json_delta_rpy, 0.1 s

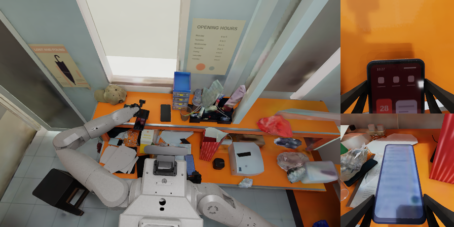R 237 -191 186, 88 17 -44, 15 -99 -7, 70. L 607 211 385, 38 -8 -92, -17 -98 2, 80. Camera -102 -21 1536, 54 1 -84, 5 -100 2

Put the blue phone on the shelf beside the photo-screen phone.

{"right": {"position": {"x": 2.1, "y": 3.0, "z": 7.5}, "rotation": {"roll": 0.3, "pitch": -0.3, "yaw": 0.1}, "grip": 0.33}, "left": {"position": {"x": 7.9, "y": 2.3, "z": 0.2}, "rotation": {"roll": 0.1, "pitch": 0.1, "yaw": 0.5}, "grip": 0.43}}
